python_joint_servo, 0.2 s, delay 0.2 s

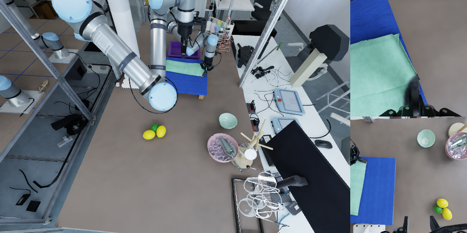R joints 75 -44 134 -166 132 22, 421 -366 523, 0 0 -100, -1 -100 0, 42. L joints -42 -159 -51 -98 -119 -124, 635 5 116, 0 1 -100, 91 -40 0, 12. Camera 416 -1127 1000, -3 57 -82, 100 6 1
right.servo_j([1.306, -0.763, 2.346, -2.890, 2.298, 0.388])
right.gripper.move(0.042)
left.servo_j([-0.739, -2.772, -0.886, -1.717, -2.074, -2.156])
left.gripper.move(0.012)

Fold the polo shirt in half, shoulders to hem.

left.servo_j([-0.745, -2.770, -1.022, -1.552, -2.029, -2.146])
left.gripper.move(0.000)
